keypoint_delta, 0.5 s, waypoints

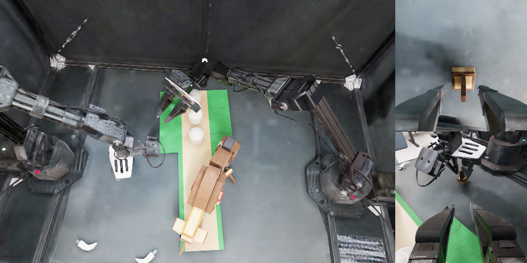R -104 755 419, -65 29 -70, -73 2 68, 22. L -245 828 275, -25 97 -5, 21 0 -98, 40. Camera 867, 1 90 44, 100 -1 0

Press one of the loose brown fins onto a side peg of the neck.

R504487505500495498494493505 L499501498498500508501499496
